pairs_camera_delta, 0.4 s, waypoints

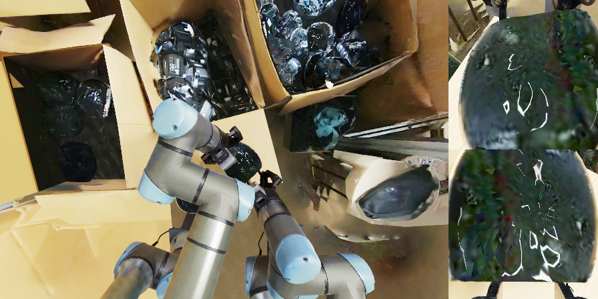R 103 92 614, -12 -41 91, 73 -66 -20, 45. L 22 6 604, 38 21 90, -73 67 15, 61. Camera 1089, 1 13 -99

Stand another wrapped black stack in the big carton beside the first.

R: position x=-5 y=-5 z=-4 rotation rx=+0.5 ry=+0.1 rz=-2.4 grip=-1 | L: position x=-4 y=+1 z=-1 rotation rx=-0.5 ry=+0.3 rz=-1.6 grip=-1
